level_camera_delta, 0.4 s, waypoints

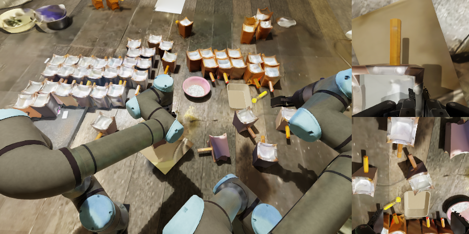R 415 609 457, 1 89 46, -100 -1 5, 88. L -55 859 507, -4 100 -2, 89 5 46, 11. Camera 1009, 1 83 55, 100 -1 0

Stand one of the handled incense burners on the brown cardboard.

L466510478500511501489
